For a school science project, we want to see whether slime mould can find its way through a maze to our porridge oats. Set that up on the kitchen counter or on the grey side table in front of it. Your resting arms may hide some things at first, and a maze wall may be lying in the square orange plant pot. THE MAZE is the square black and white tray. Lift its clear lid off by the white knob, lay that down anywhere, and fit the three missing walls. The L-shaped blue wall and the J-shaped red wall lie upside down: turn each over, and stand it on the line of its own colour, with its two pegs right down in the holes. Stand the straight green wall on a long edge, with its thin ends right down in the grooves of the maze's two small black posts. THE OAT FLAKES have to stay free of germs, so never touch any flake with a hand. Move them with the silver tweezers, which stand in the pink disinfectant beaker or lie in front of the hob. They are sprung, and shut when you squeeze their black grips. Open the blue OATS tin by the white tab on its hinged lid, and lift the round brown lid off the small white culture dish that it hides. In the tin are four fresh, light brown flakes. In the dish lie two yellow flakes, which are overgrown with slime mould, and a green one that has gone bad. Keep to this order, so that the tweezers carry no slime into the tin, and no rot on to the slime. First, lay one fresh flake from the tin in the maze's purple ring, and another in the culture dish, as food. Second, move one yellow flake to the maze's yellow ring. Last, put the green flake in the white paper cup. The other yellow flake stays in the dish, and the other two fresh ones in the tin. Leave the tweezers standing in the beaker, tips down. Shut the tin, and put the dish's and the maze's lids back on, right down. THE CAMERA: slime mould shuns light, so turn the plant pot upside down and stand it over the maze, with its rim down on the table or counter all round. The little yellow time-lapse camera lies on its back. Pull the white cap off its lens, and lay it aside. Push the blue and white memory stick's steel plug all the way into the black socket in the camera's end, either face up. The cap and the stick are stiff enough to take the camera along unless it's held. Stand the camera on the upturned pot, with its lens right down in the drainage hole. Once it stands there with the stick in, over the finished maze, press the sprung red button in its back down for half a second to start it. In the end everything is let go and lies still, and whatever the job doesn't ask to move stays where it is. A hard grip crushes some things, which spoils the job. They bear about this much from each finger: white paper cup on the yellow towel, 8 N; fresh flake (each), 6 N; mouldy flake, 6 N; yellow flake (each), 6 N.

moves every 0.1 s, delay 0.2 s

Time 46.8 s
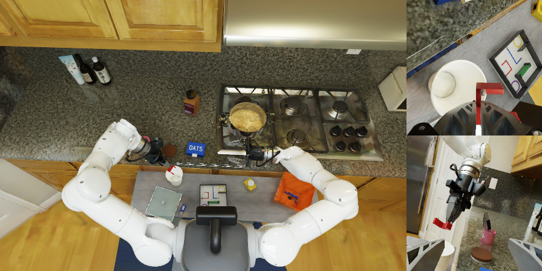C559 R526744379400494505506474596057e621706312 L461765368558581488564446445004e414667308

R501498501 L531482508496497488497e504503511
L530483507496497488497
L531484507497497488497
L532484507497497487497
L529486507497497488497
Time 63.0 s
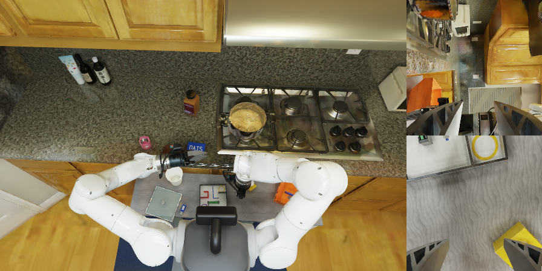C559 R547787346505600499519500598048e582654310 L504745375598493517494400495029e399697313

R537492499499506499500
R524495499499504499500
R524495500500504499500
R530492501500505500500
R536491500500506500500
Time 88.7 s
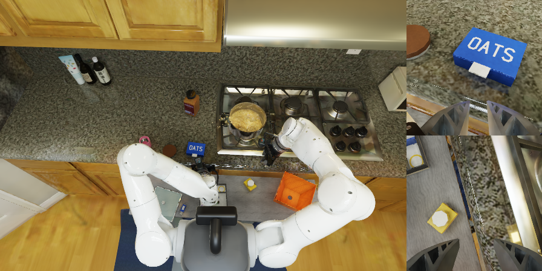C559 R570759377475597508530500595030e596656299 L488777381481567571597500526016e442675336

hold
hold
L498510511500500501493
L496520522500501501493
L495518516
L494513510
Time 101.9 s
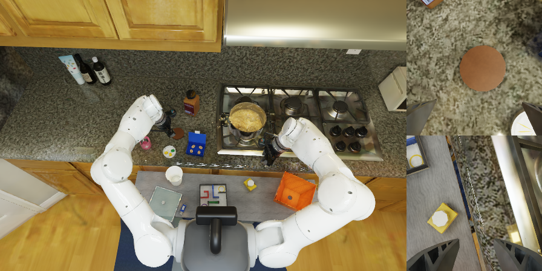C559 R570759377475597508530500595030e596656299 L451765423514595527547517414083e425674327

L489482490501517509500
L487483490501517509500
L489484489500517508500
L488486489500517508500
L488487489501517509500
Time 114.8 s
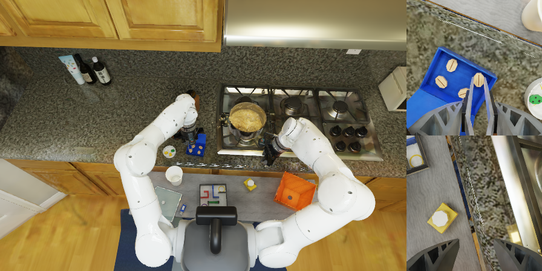C559 R570759377475597508530500595031e596656299 L480767401500600499404499471027e443670333

L509492472501488500500
L509497469499489500500
L508499468499490500500
L508500466500487500500
L508501466500488500500
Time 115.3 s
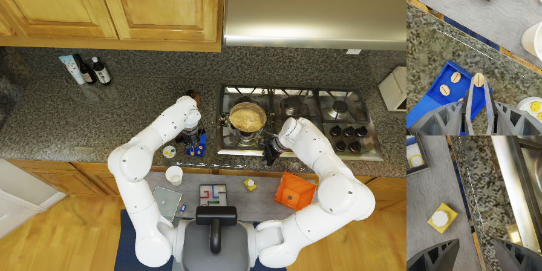C559 R570759377475597508530500595031e596656299 L483762392500600500410500457027e442664327

L508503466500489500500
L509505465500489500500
L509506463499489501500
L505503476499494501500
L506504477500494500500
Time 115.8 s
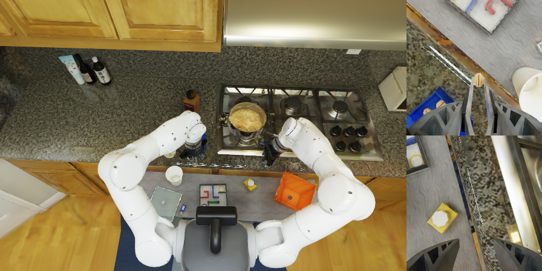C559 R570759377475597508530500595031e596656299 L488764373500600500423500436027e439658318

L509507471501490500500
L510509463500490500500
L506505476500494500500
L506506477500494500500
L508509472500490500500e495500496
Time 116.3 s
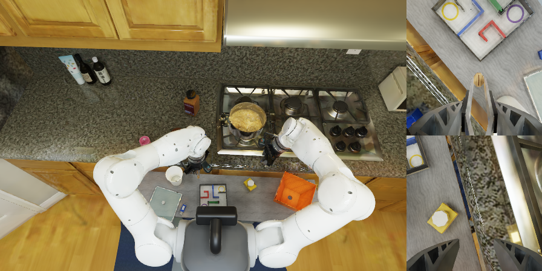C559 R570759377475597508530500595031e596656299 L491767361500600500433500426027e438654313

L509511464499489500500e494500497
L508507476499494500500
L506509477500494500500
L508512473500490500500
L507514467499490500500
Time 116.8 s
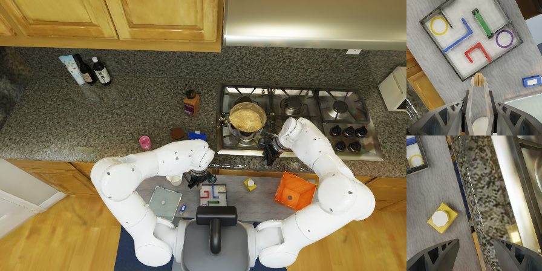C559 R570759377475597508530500595031e596656299 L494771349500600500446500416027e437654311

L505509479500494500500
L504509482500495500500
L505509484500494500500
L504509483499495501500e501503507
L504507487499496500500e502502505
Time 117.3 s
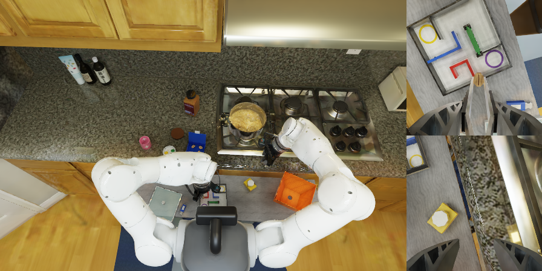C559 R570759377475597508530500595031e596656299 L497776338501600501460501409027e437654311

L504506489499497500500
L501504491500498501500
L502504492500498500500
L502504492
L502504492500498500500e510494495
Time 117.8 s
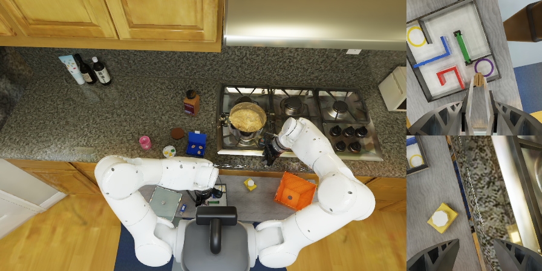C559 R570759377475597508530500595031e596656299 L498779332500600500466500406027e438654313

L502504493500497500500e512492493
L500502498
hold
hold
hold
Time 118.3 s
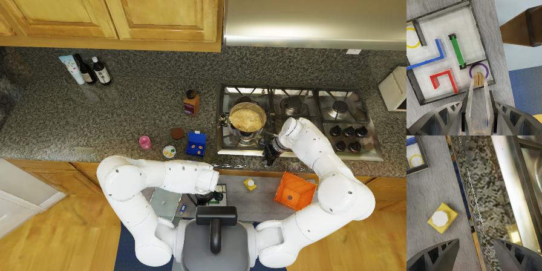C559 R570759377475597508530500595031e596656299 L499781330500600500469501405027e441653312

L500506499
L500512499
L499515497
L499514497
L499511498
L500509498e509500503
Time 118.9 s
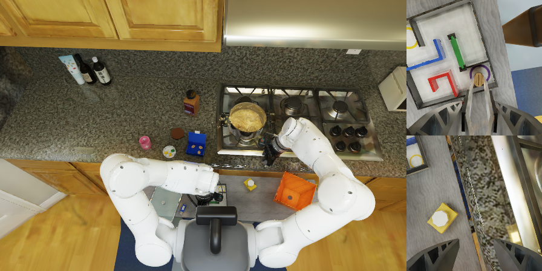C559 R570759377475597508530500595031e596656299 L499785330501600501469501405027e443653314

L500508498e509499503
L499505499
L499505499
L500507499
L500506499
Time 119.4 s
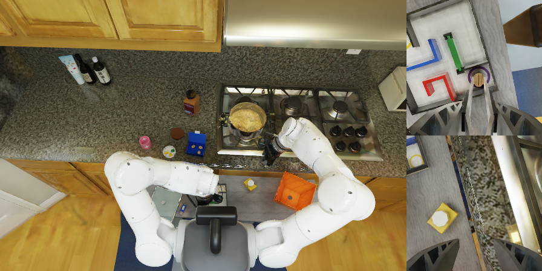C559 R570759377475597508530500595031e596656299 L499789330501600501469501405027e445654316

L500503498
hold
hold
hold
L500501499499500500514
hold
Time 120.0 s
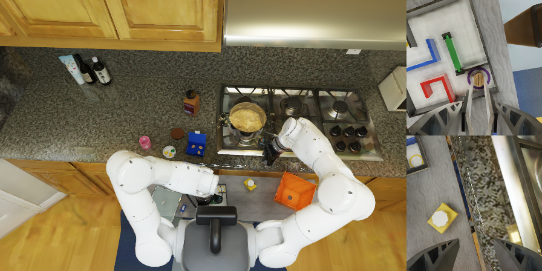C559 R570759377475597508530500595031e596656299 L499790330500600501469501405027e446655317

L500500500500500500496
L500500500500500500490
L500500500500500500494
hold
hold
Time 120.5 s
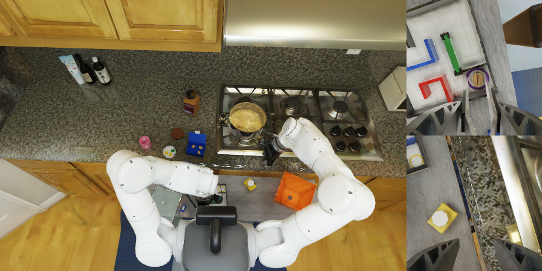C559 R570759377475597508530500595031e596656299 L499790329500600500470500405032e446655317

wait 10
L500490500
L500480500
L501475503
L502474504
L500477515502508500500
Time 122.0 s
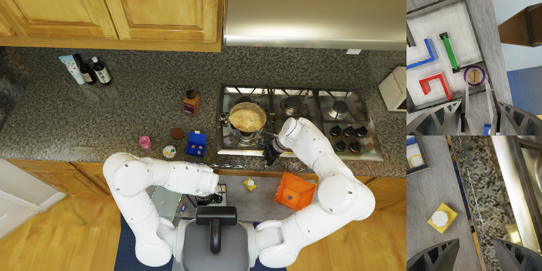C559 R570759377475597508530500595031e596656299 L498786329500600499469499405032e444653314

L498479527503516501500
L498481531503518501500
L497481531503518501500
L496483532503518501500
L496484534503517501500
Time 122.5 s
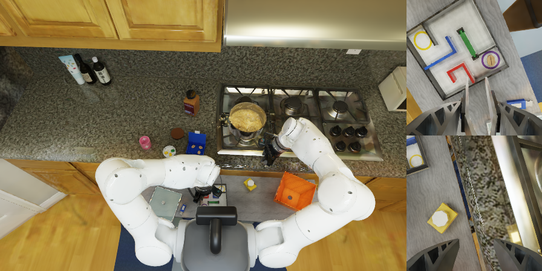C559 R570759377475597508530500595031e596656299 L497775338498600503448501415032e441651309

L496485535503517501500
L496486535503517501500e493507509
L495488535502517502500e492509512
L497489535502518501500
L499493523501510500500
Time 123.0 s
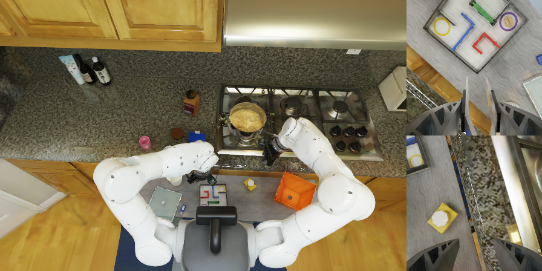C559 R570759377475597508530500595031e596656299 L495768355497600509423503437032e440652310

L497494522501510500500
L496493529502516501500
L496495522502509501500
L496496522502509501500
L495496529502516501500
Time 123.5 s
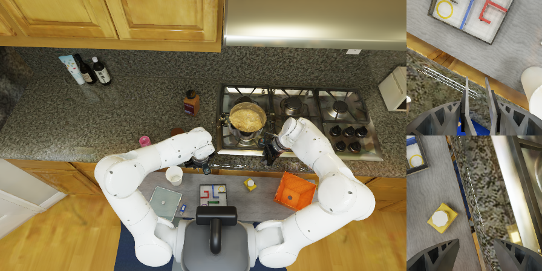C559 R570759377475597508530500595031e596656299 L494764369498599513409504459032e439655314

L496496534502518501500e493514515
L496498532502517501500e492515516
L499499519501510500500
L500500516501509500500
L499500518502511500500
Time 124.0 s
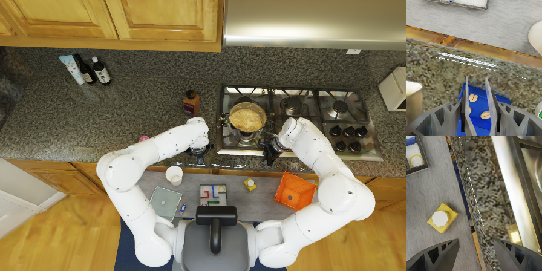C559 R570759377475597508530500595031e596656299 L491762383499599517401502485032e437659319

L498501519502510500500
L499501511501506500500
L500501508500505500500
L500500509500506500500
L499500510501505500500
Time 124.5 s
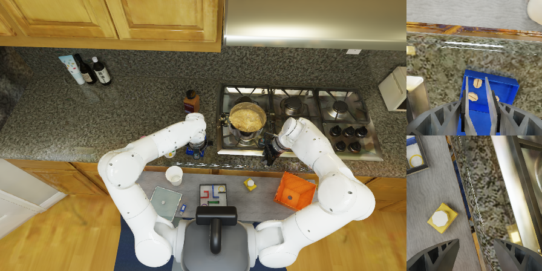C559 R570759377475597508530500595031e596656299 L491763390501598519400501501032e436662322

L499500509501505500500
L500501507500505500500
L500501508500504500500
L499501508501504500500
L500500505e494506503
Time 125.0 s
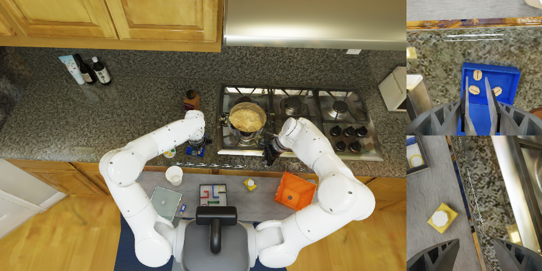C559 R570759377475597508530500595031e596656299 L490763394502598520401500511032e435664324

Le495505502
hold
hold
hold
hold
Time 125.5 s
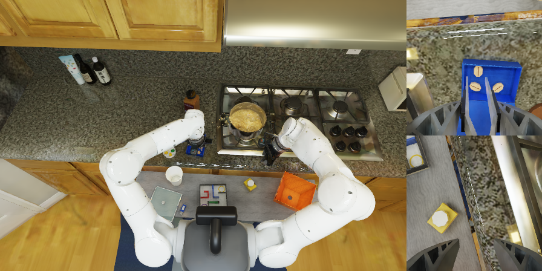C559 R570759377475597508530500595031e596656299 L491763395502598520401500513032e434666325

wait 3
L499504500
L499508501
L500512500
L500513498
L500512498
L501510498
L501509499
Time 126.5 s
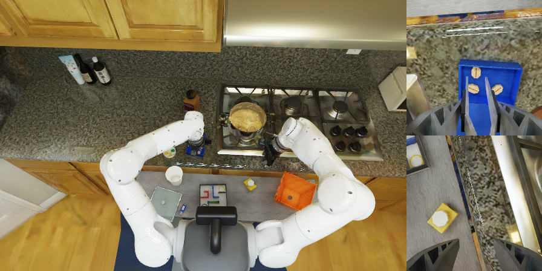C559 R570759377475597508530500595031e596656299 L490767396502598521401499513032e434667327

L501506499
L500506498e496505502
L500507499e496506503
L501507498
L502503498
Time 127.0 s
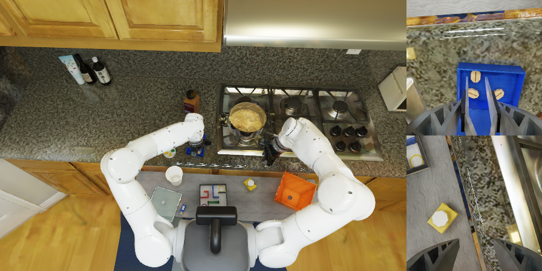C559 R570759377475597508530500595031e596656299 L490771396502598521401499513032e433669328

L502501499
hold
hold
L501500499500501499490
L501500499500501499490
L500501499500500500493
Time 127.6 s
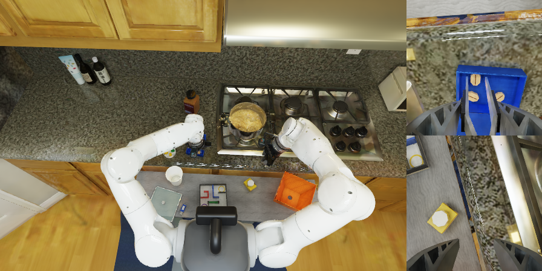C559 R570759377475597508530500595031e596656299 L490771396503598521401500513029e433670328

L501500499500500500495
L501500499500500500495
L500500499500500500495
L500491499500500500505
L500482500
L500476503
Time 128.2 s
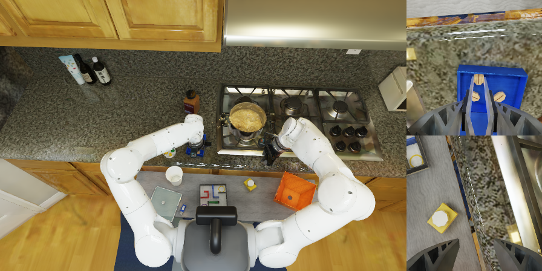C559 R570759377475597508530500595031e596656299 L490771396503598520401500513027e432670328

L500475504
L485484506498494500500
L470492509496488499500
L471498509497490500500e489507500
L471498509498489500500e488509501
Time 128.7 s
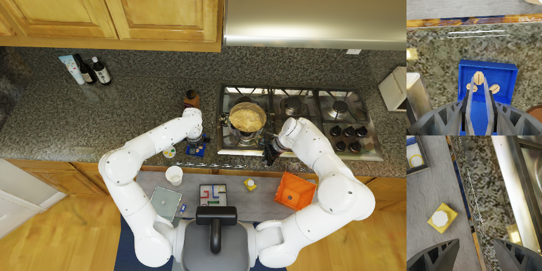C559 R570759377475597508530500595031e596656299 L487763396502598517400501509027e432667326

L470499507496487498500
L474498508497489499500
L472499508497489500500
L468499508496487499500
L472499508497490500500
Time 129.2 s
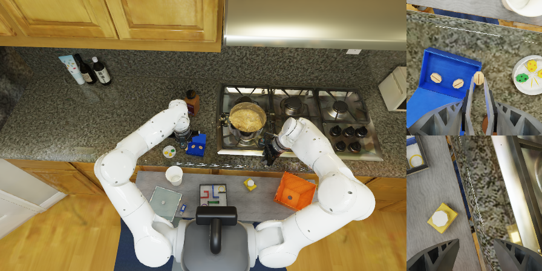C559 R570759377475597508530500595031e596656299 L473762399500599512401502489027e428670326

L472499508497490500500
L473499506496489499500
L471499507497489500500
L483499505498494500500
L486500504499495500500
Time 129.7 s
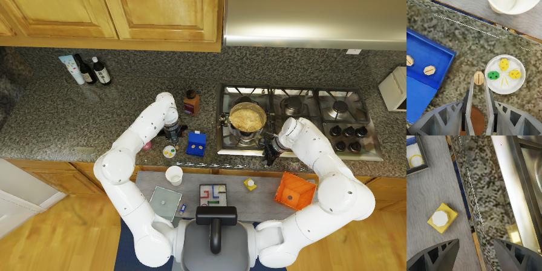C559 R570759377475597508530500595031e596656299 L460762402500600505404501471027e427672327

L486500504499494500500
L485499504498494500500
L487499504498495500500
L489500503499496500500
L491500502499497500500e506495500
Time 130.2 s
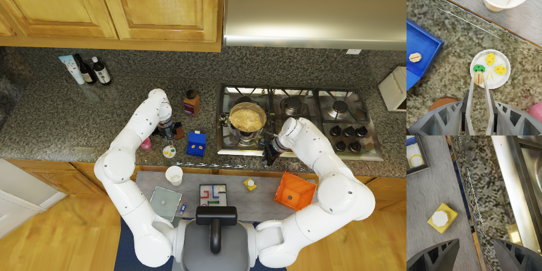C559 R570759377475597508530500595031e596656299 L454761404500600502408501462027e428673328

L491500502499497500500e507495500
L489498504500497501500
L491498503500497500500
L495499502
L497500501
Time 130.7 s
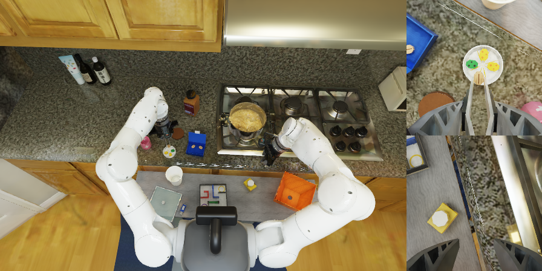C559 R570759377475597508530500595031e596656299 L450761405501600500410501457027e429673329

L498500500
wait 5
L498506499
L498512498
L500510498
L501510498
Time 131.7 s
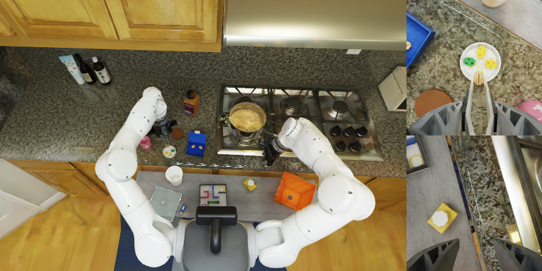C559 R570759377475597508530500595031e596656299 L448762405500600500410500456027e429673329

L501511500
L501512499
L501510499
L500508499
L500506500
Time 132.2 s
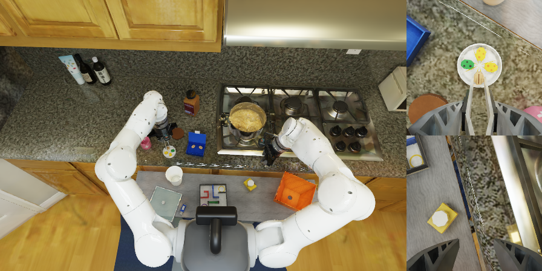C559 R570759377475597508530500595031e596656299 L448768405500600500410500457027e428674329

L501506500
L501507500
L501506500
L501504499
L501502499
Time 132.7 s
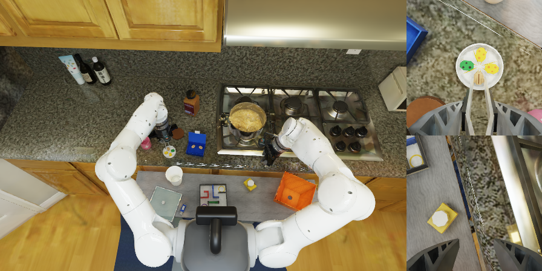C559 R570759377475597508530500595031e596656299 L448770405501600500410500457027e428675330

hold
hold
hold
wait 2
L500500500500500500514
hold
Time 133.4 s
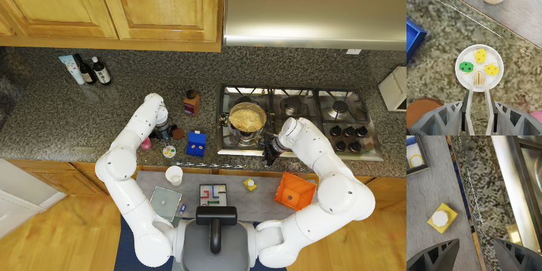C559 R570759377475597508530500595031e596656299 L448771404501600500410500456027e427675330

L500500500500500501496
L500500500500500501489
L500500500500500500494
hold
hold
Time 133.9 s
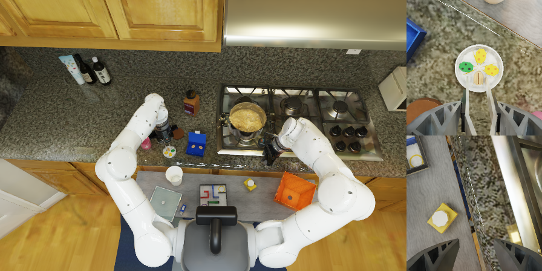C559 R570759377475597508530500595031e596656299 L448771404500600500410500456031e428675330

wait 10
L500490500
L500480500
L500474502
L501473503
L503484496501504501500
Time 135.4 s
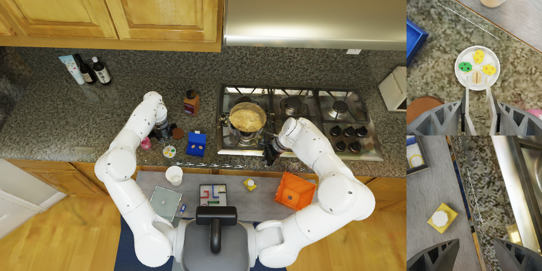C559 R570759377475597508530500595031e596656299 L448766404501600499410500456031e427674329

L505495491501506501500
L506501487500507500500
L503500492500504500500
L503500494500503500500
L504500494500503500500
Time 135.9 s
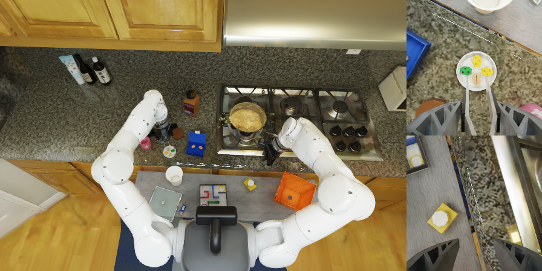C559 R570759377475597508530500595031e596656299 L449762401500600500407500463031e427671326

L504500493500504499500
L503500493500504499500
L503500493500504500500e500495495
L504500494500504500500e501495496
L501500497
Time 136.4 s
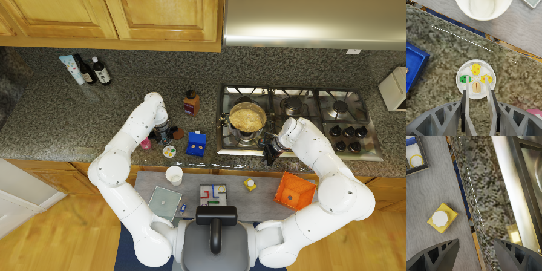C559 R570759377475597508530500595031e596656299 L451762397501600500405500468031e425670324

hold
hold
hold
L499505500
L499509500500499500500
L500513499
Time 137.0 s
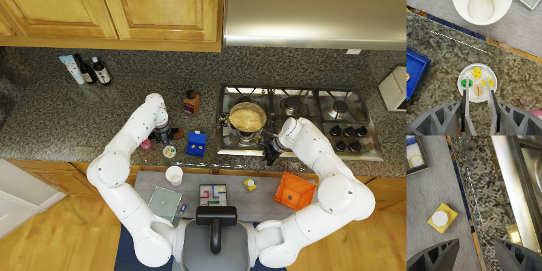C559 R570759377475597508530500595031e596656299 L451762396500600500404500471031e425670323

L500513499
L500511499
L500509500
L501509500
L501506499
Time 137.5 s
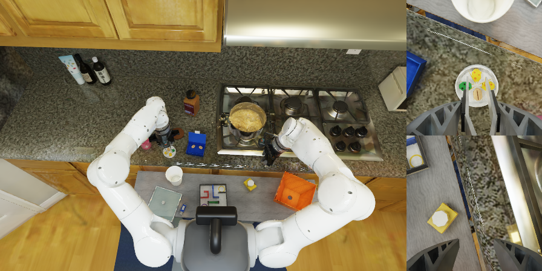C559 R570759377475597508530500595031e596656299 L451767396500600500405500470031e424671324

L500506499e494506501
L500507500e494508502
L501506499
L502503500
L501501500
